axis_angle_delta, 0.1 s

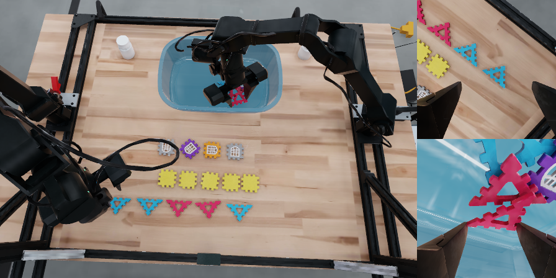R 73 -76 24, -28 -21 -94, 52 -85 3, 52. L -247 247 148, -19 -16 -97, -61 79 -1, 79. Camera -308 5 778, 32 1 -95, 4 -100 1

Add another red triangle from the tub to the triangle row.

right position: -0.5 -0.2 5.2; rotation: 0.95 -0.04 0.30 6.4; gripper: 4.5
left position: 0.0 0.0 0.0; rotation: -0.27 0.65 0.71 0.1; gripper: 8.0
